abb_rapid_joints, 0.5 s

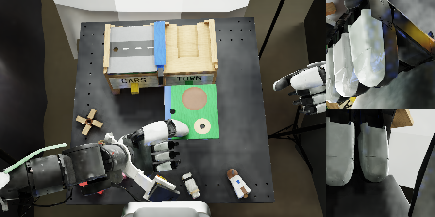R joints -32 -55 102 82 -70 -33, 410 -218 208, 22 89 41, -25 -35 90, 33, tips 39 102 68, 41 43 74, 22 74 4, 36 74 -10, 49 73 -28. L joints 20 -57 34 26 47 -119, 347 -22 133, 62 -79 0, -2 -1 -100, 6, tips 25 -86 80, 24 -52 81, 23 -73 23, 39 -70 12, 57 -68 2. Camera 129 -10 839, 35 4 -94, 0 -100 -5
T_ROB_R: MoveAbsJ [-32.1,-55.4,102.1,82.1,-70.3,-33.5], vmax, fine, tool0;
T_ROB_R: g_MoveTo 33.4;
T_ROB_R: Set_thumb [38.6,101.6,68.4];
T_ROB_R: Set_index [41.2,42.8,74.2];
T_ROB_R: Set_middle [22.2,74.2,4.0];
T_ROB_R: Set_ring [36.3,73.5,-10.5];
T_ROB_R: Set_little [48.7,72.9,-27.9];
T_ROB_L: MoveAbsJ [19.9,-57.3,34.2,26.1,46.6,-118.5], vmax, fine, tool0;
T_ROB_L: g_MoveTo 5.8;
T_ROB_L: Set_thumb [25.2,-86.4,80.1];
T_ROB_L: Set_index [23.9,-52.2,81.4];
T_ROB_L: Set_middle [23.3,-72.7,22.9];
T_ROB_L: Set_ring [39.5,-70.1,12.5];
T_ROB_L: Set_little [56.8,-67.5,2.1];

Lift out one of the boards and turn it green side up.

T_ROB_R: g_MoveTo 40.4;
T_ROB_R: Set_thumb [38.6,101.0,68.3];
T_ROB_R: Set_index [41.2,43.4,74.0];
T_ROB_L: MoveAbsJ [20.4,-59.1,36.1,26.3,46.7,-119.3], vmax, fine, tool0;
T_ROB_L: g_MoveTo 0.0;
T_ROB_L: Set_thumb [25.2,-86.5,80.1];
T_ROB_L: Set_index [23.9,-52.1,81.5];
